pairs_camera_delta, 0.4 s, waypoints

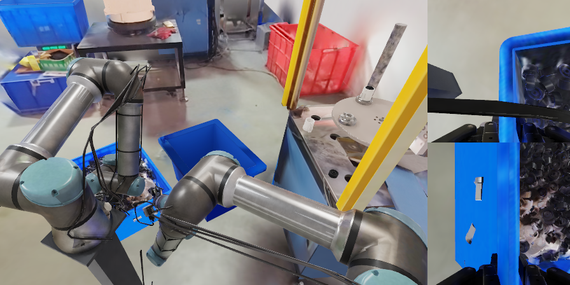R -288 290 1212, -41 14 90, -39 -92 -3, 30. L -458 358 1130, -10 92 37, -55 -36 75, 24. Camera 1236, 0 -75 -66

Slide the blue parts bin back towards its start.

R: position x=-4 y=-8 z=-9 rotation rx=+0.7 ry=-0.7 rz=+0.9 grip=-30 | L: position x=+4 y=+10 z=-9 rotation rx=-1.1 ry=+0.1 rz=-0.2 grip=-24
